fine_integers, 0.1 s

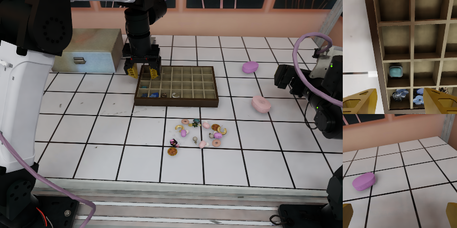R 362 -337 101, 97 -11 -22, -13 -98 -11, 93. L 393 106 66, 2 -1 -100, -2 -100 1, 40. Camera -151 4 468, 69 3 -72, 3 -100 -1
36168,-33720,10060,-24418,2742,-19544,9300,39317,10618,6638,31314,-363,244,4011

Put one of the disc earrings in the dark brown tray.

36168,-33717,10064,-24401,2745,-19556,9300,34629,8839,9773,31237,-2811,174,4100
